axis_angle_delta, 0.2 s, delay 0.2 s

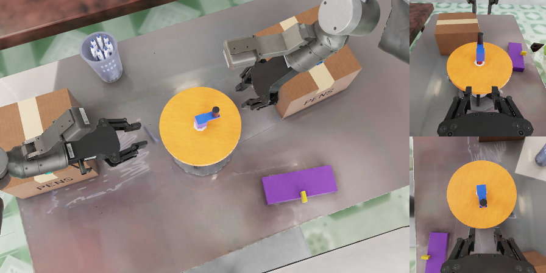R 387 -119 260, 3 55 -83, 100 -5 0, 29. L 386 95 228, 3 -93 -36, -100 -3 0, 31. Camera 117 51 1045, 27 -9 -96, -32 -95 0

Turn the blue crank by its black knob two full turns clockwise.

right position: 0.4 2.2 0.0; rotation: -0.83 -0.13 0.54 2.1; gripper: 3.0
left position: -0.1 2.9 0.8; rotation: 0.14 -0.50 0.86 0.1; gripper: 3.2
